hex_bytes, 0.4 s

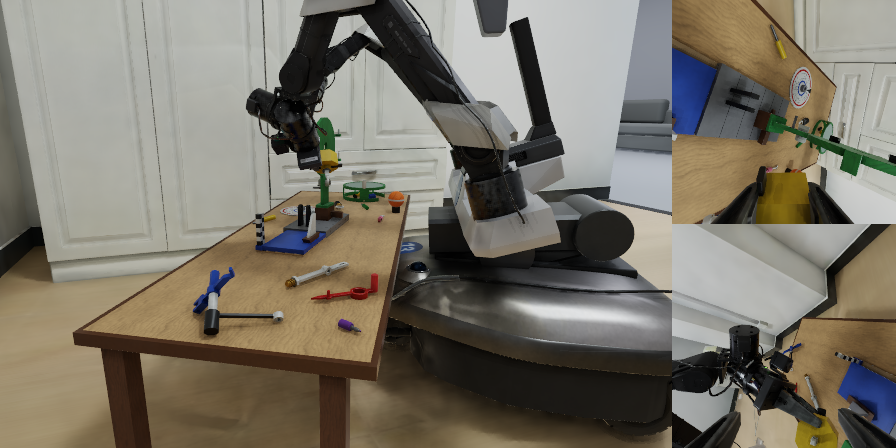R -86 -7 1095, -18 40 -90, -27 86 43, 66. L -48 108 991, 19 57 80, -14 -79 60, 30. Camera 600, 0 25 97, 100 0 0

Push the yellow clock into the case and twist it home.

80080080080080080049A8D696E75D6627574BAFFF
